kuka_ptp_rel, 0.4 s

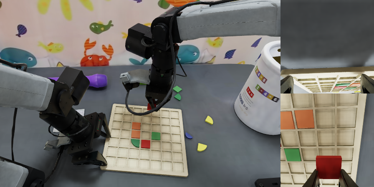R joints 50 122 99 -67 -4 -28, 251 11 71, -6 3 -100, 98 -21 -6, 24. L joints -22 73 23 -29 30 -108, 145 159 21, -3 -53 -85, 99 -12 4, 80. Camera -151 123 521, 70 -11 -70, -9 -99 6

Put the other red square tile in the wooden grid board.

R: PTP_REL {A1 1.18, A2 -1.21, A3 -4.38, A4 -0.61, A5 -0.33, A6 -0.36}
R: GRIP(18.7)
L: GRIP(80.4)
